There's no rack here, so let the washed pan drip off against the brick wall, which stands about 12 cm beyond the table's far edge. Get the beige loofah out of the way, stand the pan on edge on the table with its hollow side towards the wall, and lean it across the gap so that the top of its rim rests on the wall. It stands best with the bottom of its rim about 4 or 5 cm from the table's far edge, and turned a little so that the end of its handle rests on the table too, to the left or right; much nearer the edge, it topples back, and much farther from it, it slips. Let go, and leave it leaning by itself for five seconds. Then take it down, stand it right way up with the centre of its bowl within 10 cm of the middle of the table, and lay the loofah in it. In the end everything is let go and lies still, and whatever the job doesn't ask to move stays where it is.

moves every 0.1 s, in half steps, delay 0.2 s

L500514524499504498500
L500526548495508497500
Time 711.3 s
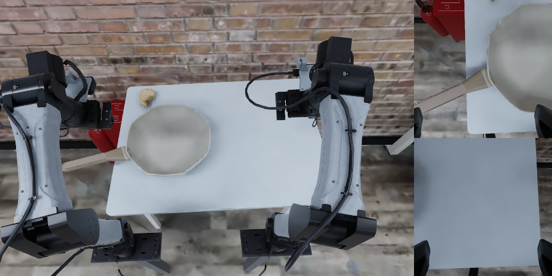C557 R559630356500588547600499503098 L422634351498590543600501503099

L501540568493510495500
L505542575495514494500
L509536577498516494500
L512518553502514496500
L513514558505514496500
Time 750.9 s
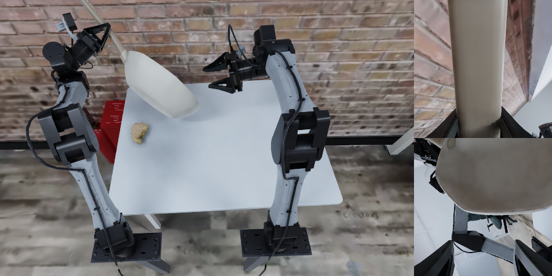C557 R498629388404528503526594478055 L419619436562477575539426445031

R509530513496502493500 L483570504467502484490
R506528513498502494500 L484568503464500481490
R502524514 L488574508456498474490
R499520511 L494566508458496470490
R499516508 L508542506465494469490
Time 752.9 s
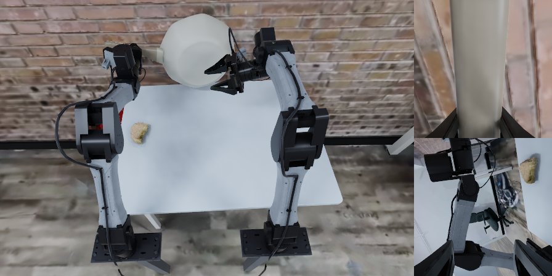C557 R500633390405531504529593477055 L431652453487515598519403517031

L599502510512534465490
L589506510512534465490
L584508511511534467490
L583506513511536467490
L583506516512536468490
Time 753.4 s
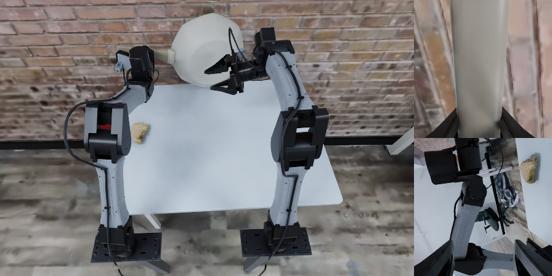C557 R500633390405531504529593477055 L440653452483515597517403518031

L584510514512538468490
L585512516512540468490
L585516516511540467490
L584514517511542467490
L578512520511542467490
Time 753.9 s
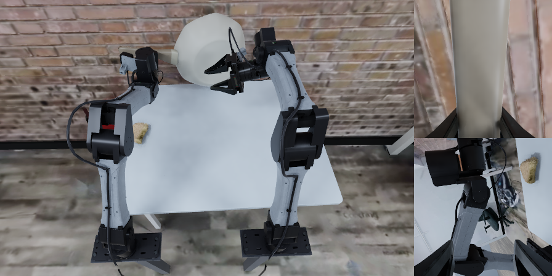C557 R500633390405531504529593477055 L443654451480514597516403518031

L574510521511542467490
L571508520512542468490
L571508520512542468490
L571508520512542468490
L571510520512542468490
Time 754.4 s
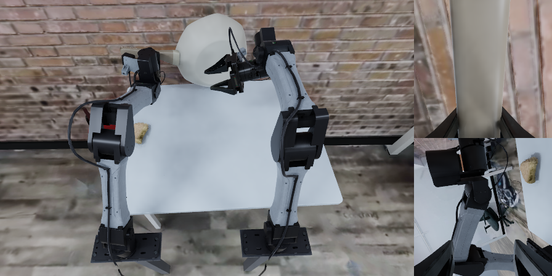C557 R500633390405531504529593477055 L443654451480515597516403518031

L571510518509542468490
L568510515506542473490
L566502512504540478490
L560492508504536483490
L552486505505532488490
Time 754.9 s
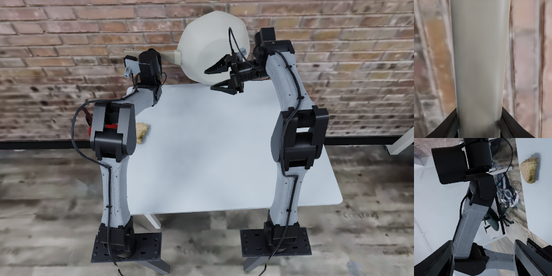C557 R500633390405531504529593477055 L446657453485512598508401514031

L546484505503528492490
L540488503502524496490
L531490502502520499490
L525490502501516502490
L518490503501512502490
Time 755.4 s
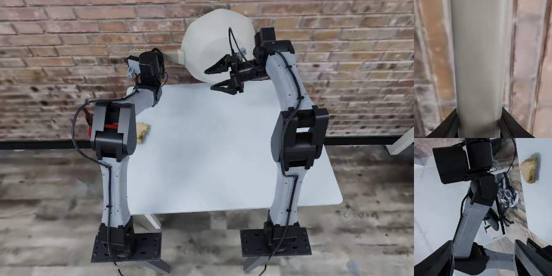C557 R500633390405531504529593477055 L451656453496512599503401512031

L510490502501508502490
L504490502
L498490501
L496490501
L496492501
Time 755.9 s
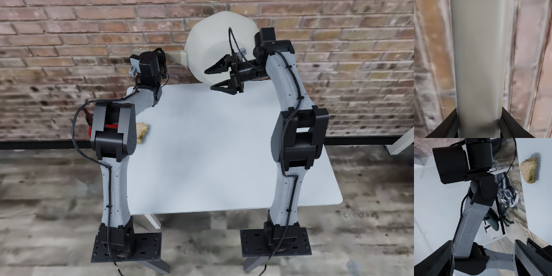C557 R500633390405531504529593477055 L453656453501511599503401511031

L496496501
L494498500
L494498500
L494500500
hold
L498518491
L500538484
L500564476
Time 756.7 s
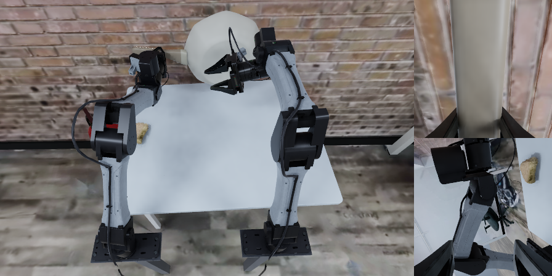C557 R500633390405531504529593477055 L453655454501511599504401511031

L498602467490496498490
L489624475475494493490
L480624486467492486490
L472612495466490479490
L466608501466488474490
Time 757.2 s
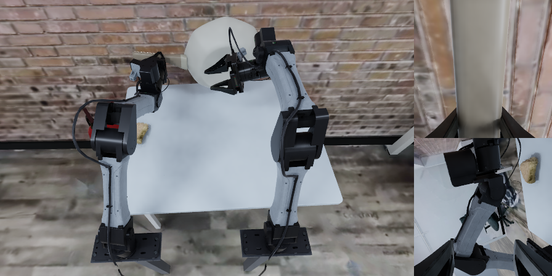C557 R500633390405531504529593477055 L452663451500513599501401513031

L464604505467486471490
L460592509469486471490
L460584506471486472490
L464580505473488475490
L474564501481492482490
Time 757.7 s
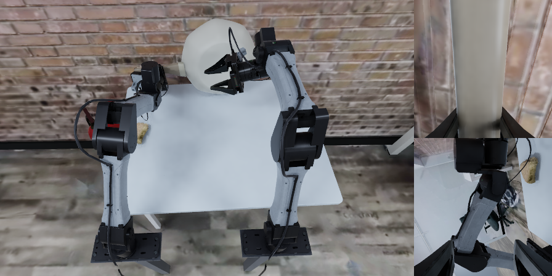C557 R500633390405531504529593477055 L448677451496533594485406532031

L482558500484494485490
L487556498484496488490
L490558498484498488490
L490558498485500492490
L487560498486500493490
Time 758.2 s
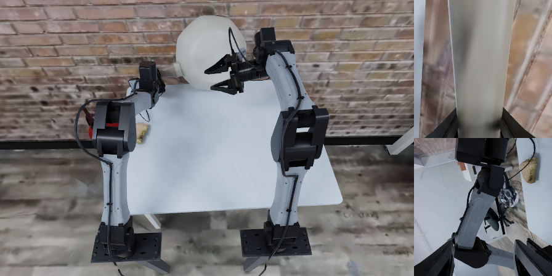C557 R500633390405531504529593477055 L445682451494542591472412539031

L483558496485498495490
L478560496483496493490
L475560495483496493490
L473556497488494495490
L473554494489494496490
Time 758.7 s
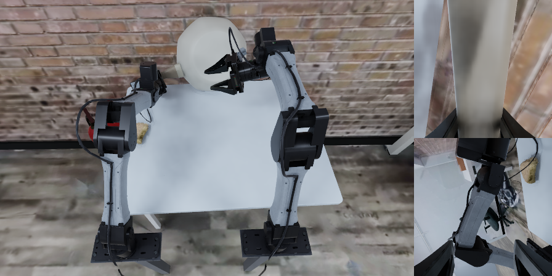C557 R500633390405531504529593477055 L446686451498547588469416544031

L473552494489492496490
L473552494489492496490
L473550494489492496490
L473550494489492496490
L475546493490494498490
L478540493492494499490
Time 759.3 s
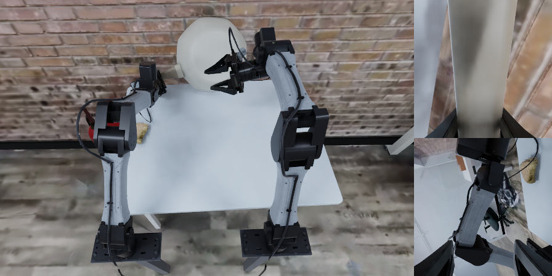C557 R500633390405531504529593477055 L446687451499548588467417545031

L481532493491494502490
L481526493493494504490
L483520493495494507490
L486516496498496507490
L486514496497496508490
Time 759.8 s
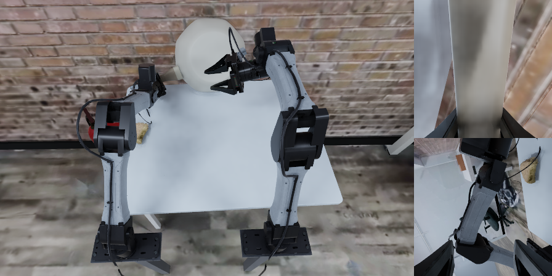C557 R500633390405531504529593477055 L445690451500550587464419547031

L486512496497496508490
L488510495498498510490
L489508496498498510490
L490508498498500510490
L492508497499500508490
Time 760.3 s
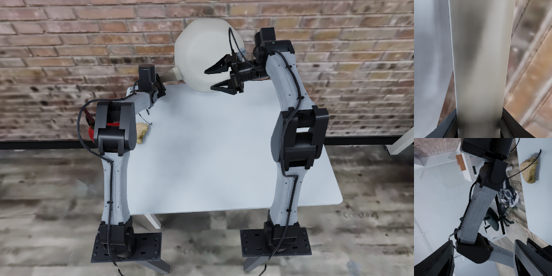C557 R500633390405531504529593477055 L444691451498551586463420546031

L497506497498502507490
L499508496498504507490
L502508496497504505490
L505508496498504504490
L506508498498506504490
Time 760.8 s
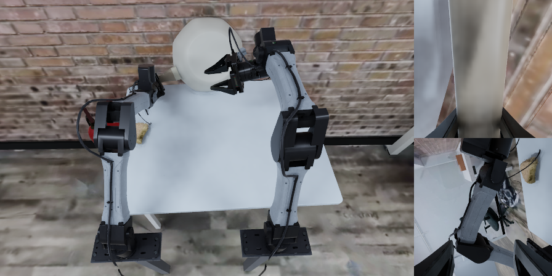C557 R500633390405531504529593477055 L442691451496550586463419545031

L506508498498506504490
L507508496497504503490
L507508496
L507508496
L504502499500502500535
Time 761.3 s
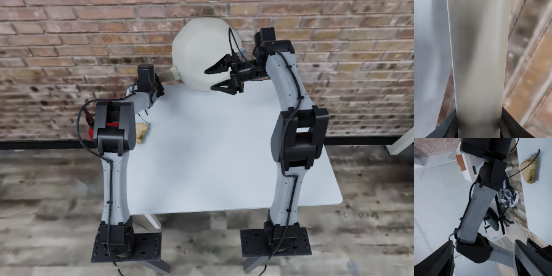C557 R500633390405531504529593477055 L442690451495550587464418545035

L500496503502500499535
L500498500499500498526
L516504497496506498500
L527504498496510498500
L530506498496510498500
L530504498496510498500
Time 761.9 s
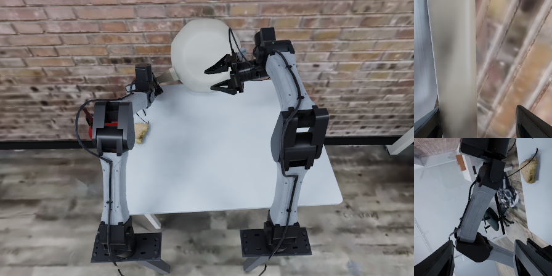C557 R500633390405531504529593477055 L438689452491548587463417542065

L530504498496510498500
L528504499496510498500
L527500500499510498500
L523498502500508497500
L517498501500506497500
L514498501
L511498501
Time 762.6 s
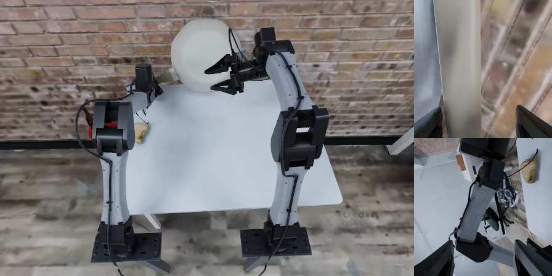C557 R500633390405531504529593477055 L439690451492549587463418543065

L510500499
L506500500
hold
hold
hold
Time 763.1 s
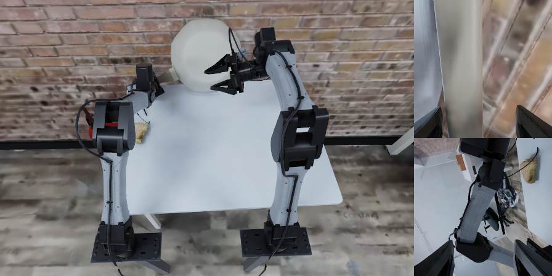C557 R500633390405531504529593477055 L440690452494549587463418544065

hold
L501502489
L503502482
L504496465
L505484448
L504460444
L503446449
L502450456
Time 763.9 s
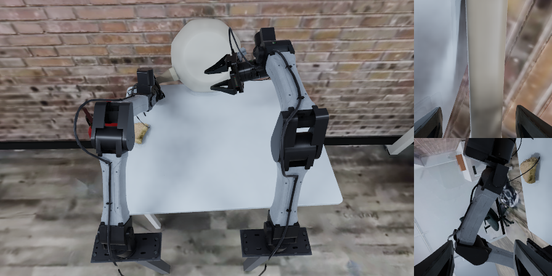C557 R500633390405531504529593477055 L441690445495551586463419546065

L501466459
L500482463
L498488467
L496488471
L498484473
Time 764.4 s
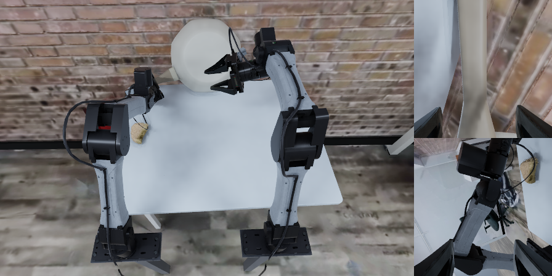C557 R500633390405531504529593477055 L442685439495550586464419545065

L498482473
L498480473
L496484477
L494488481
L495492486
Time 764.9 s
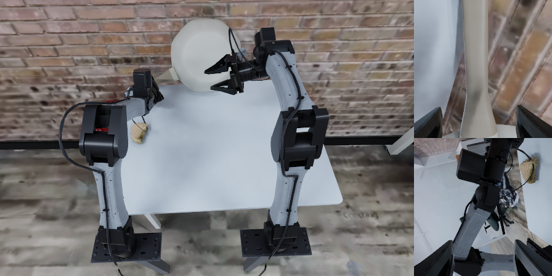C557 R500633390405531504529593477055 L442683436496550587464419545065

L495494486
L495494486
L495494486
L495494491
L496494495
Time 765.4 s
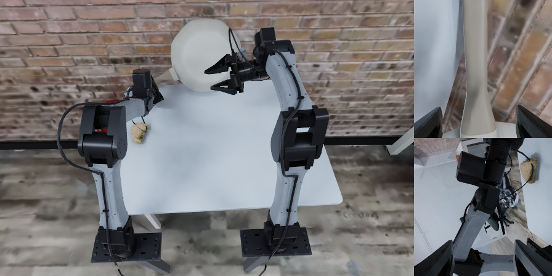C557 R500633390405531504529593477055 L442683435496550586463419545065

L497498497
hold
hold
hold
hold
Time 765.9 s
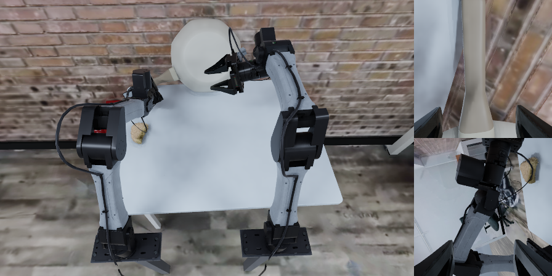C557 R500633390405531504529593477055 L442682435494550587463418544065

hold
hold
hold
hold
hold
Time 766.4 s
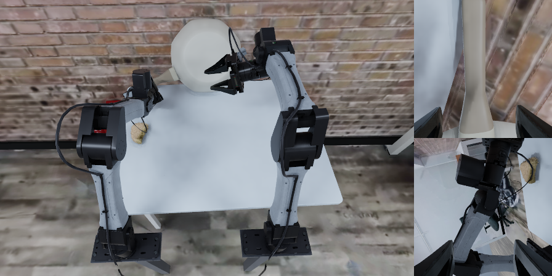C557 R500633390405531504529593477055 L442682435494550587463418544065

hold
hold
hold
hold
hold
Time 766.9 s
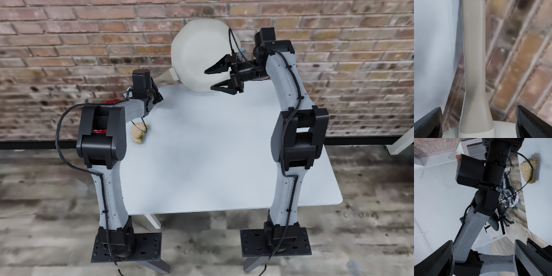C557 R500633390405531504529593477055 L442682435494550587463418544065

hold
hold
hold
hold
hold
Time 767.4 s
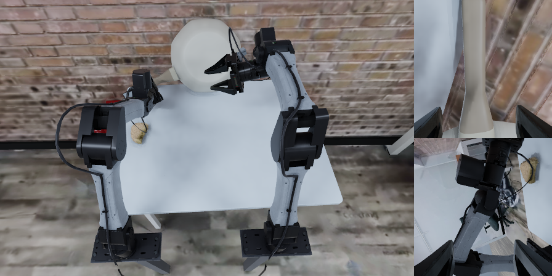C557 R500633390405531504529593477055 L442682435494550587463418544065

hold
hold
hold
hold
hold
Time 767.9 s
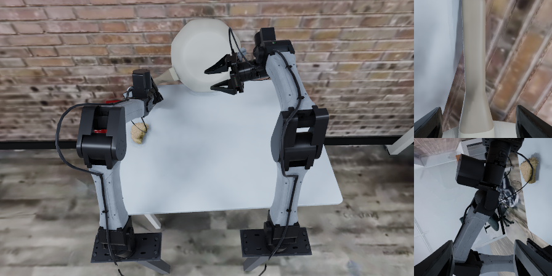C557 R500633390405531504529593477055 L442682435494550587463418544065

hold
hold
hold
hold
hold
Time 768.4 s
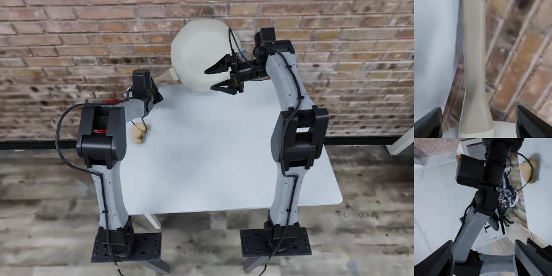C557 R500633390405531504529593477055 L442682435494549587463418544065

hold
hold
hold
hold
hold
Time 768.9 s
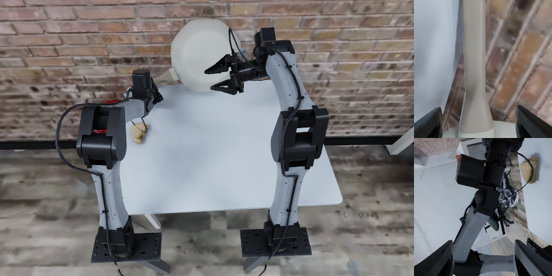C557 R500633390405531504529593477055 L442682435494549587463418544065

hold
hold
hold
hold
hold
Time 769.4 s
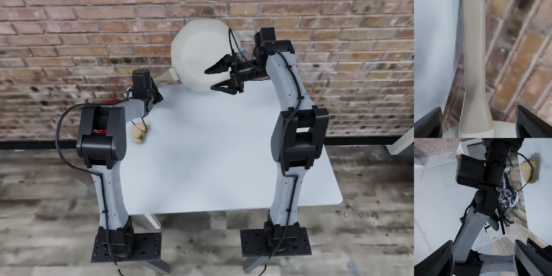C557 R500633390405531504529593477055 L442682435494549587463418544065

hold
hold
hold
hold
hold
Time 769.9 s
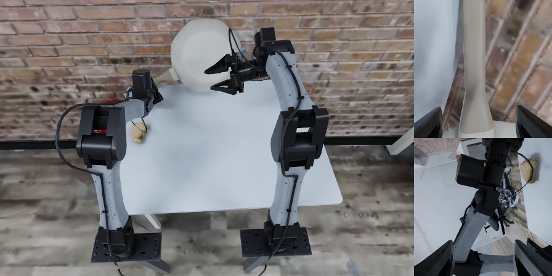C557 R500633390405531504529593477055 L442682435494549587463418544065

hold
hold
hold
hold
hold
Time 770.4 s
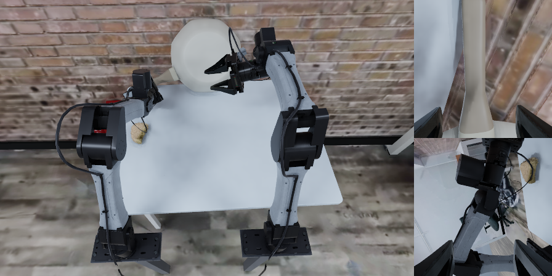C557 R500633390405531504529593477055 L442682435494549587463418544065

hold
hold
hold
hold
hold
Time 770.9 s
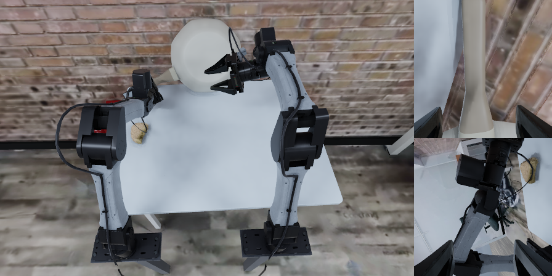C557 R500633390405531504529593477055 L442682435494549587463418544065

L495506515496504498500
L491512529492508494500
L490514546491510492500
L487524559491510492500
L482556555486506493500
L485572550488506495500
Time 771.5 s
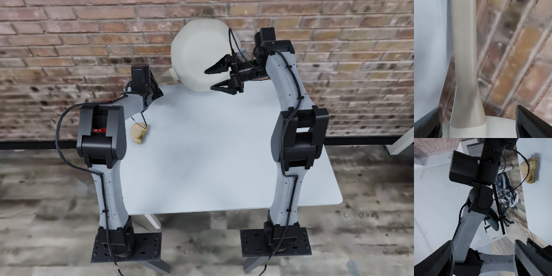C557 R500633390405531504529593477055 L443678439499551586462420546065

L490572549489504496500
L491564545492502497500
L489552536493502498500
L487552530494500500500
L485552529494500500500
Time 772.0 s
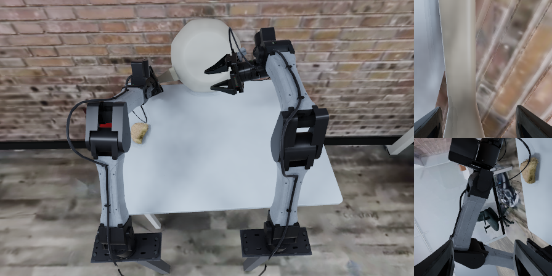C557 R500633390405531504529593477055 L443684448502553584462422550065

L485554526493500501500
L486556523492498499500
L485552519492498499500
L483552520494498500500
L484554522494498500500
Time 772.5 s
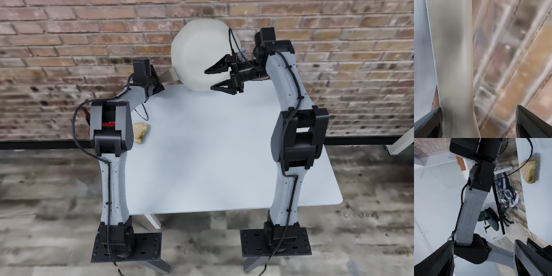C557 R500633390405531504529593477055 L443686451502553585462422550065

L484556522492498499500
L485554516492498499500
L484552509492498499500
L482548507493498501500
L482546507494498500500
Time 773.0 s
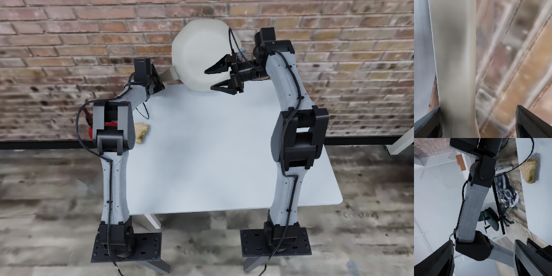C557 R500633390405531504529593477055 L443687454503553585462422550065

L482546507494498500500
L484548506493498501500
L486542505494498500500
L491524502
L497504503
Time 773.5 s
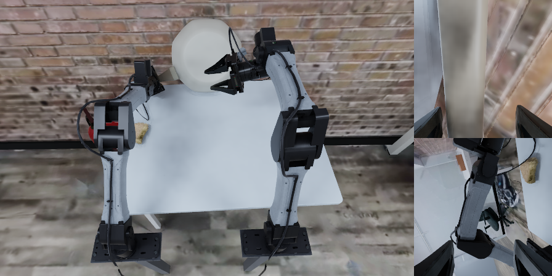C557 R500633390405531504529593477055 L441692454502556583462424552065

L501494504
L503494503
hold
hold
hold
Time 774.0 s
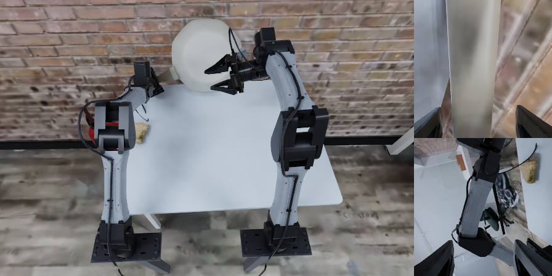C557 R500633390405531504529593477055 L441693454502555583461424552065

hold
L501506504
L502510509
L501512513
L502512509
L501508504
L500504500
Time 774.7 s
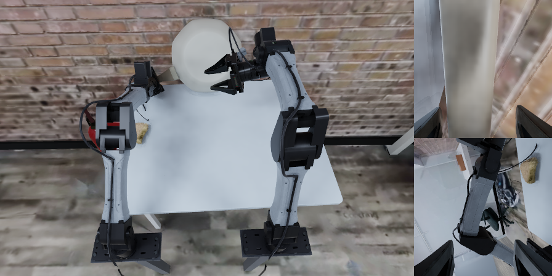C557 R500633390405531504529593477055 L441694456502555583461423551065

hold
hold
L503506497497500500460
L503508495497500500460
L505506496500500500460
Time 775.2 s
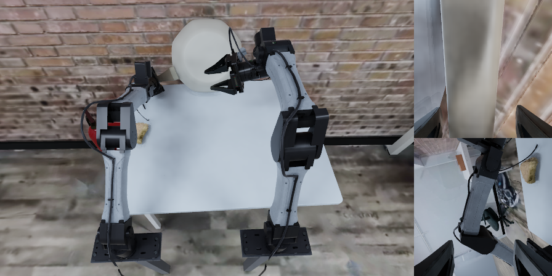C557 R500633390405531504529593477055 L441695456502556583462424552037

L504500499502500499470
L503502497500498497470
L502502499502498496470
L504494499504498499490
L506488498508498503490
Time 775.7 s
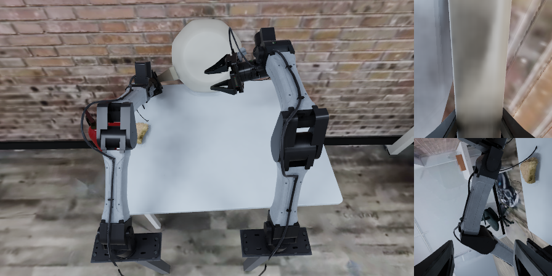C557 R500633390405531504529593477055 L441695456502556583464423553031

L509474498515500508490
L510458496518502511490
L512432492526502520490
L519406489533504529490
L528382486539506538490
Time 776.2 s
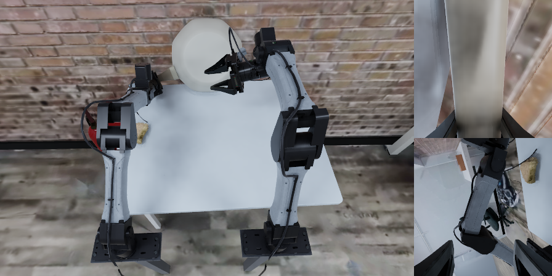C557 R500633390405531504529593477055 L441694457503549587466419547031

L537362484542508548490
L544358478543508550490
L550362472543508550490
L547366469537508542490
L543366470530506537490
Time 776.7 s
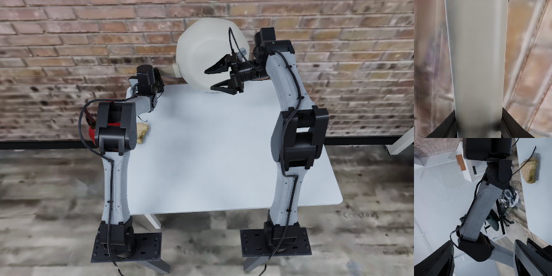C557 R500633390405531504529593477055 L446679455500525597484404524031

L536380471523506530490
L505386493520510517490
L476388513518518505490
L472390522517522498490
R499498496504498499500 L448388529522524494490
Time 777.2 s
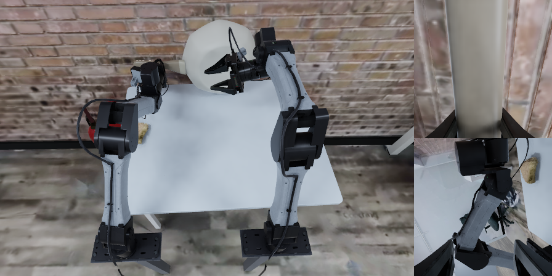C557 R500633390405531504529593477055 L450669454501516599499401516031

R496496493510496499500 L434390534526526488490
R494494490514494501500 L425394536528528481490
R495494488513494502500 L449398523527522479490
R491492484518492503500 L452386512528524481490
R487488476524488503500 L454374508530528482490
